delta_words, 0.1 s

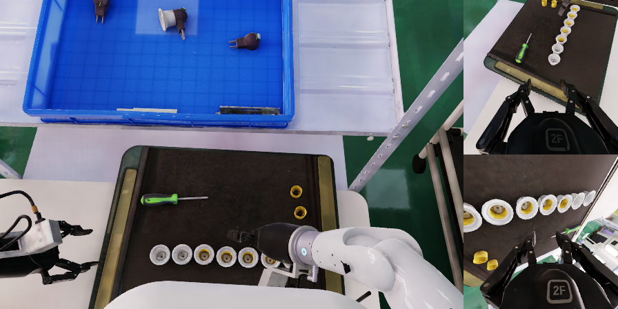R 20 930 238, -47 83 30, -88 -47 -6, 43. L -300 874 195, 61 75 27, 37 4 -93, 65. Camera 1033, 0 90 43, 100 0 0

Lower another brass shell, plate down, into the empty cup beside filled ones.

R right 30 up 4 away 14 tipnear 11 cw 21 tipleft 6 open 1 L left 21 down 4 away 1 ccw 1 open 1
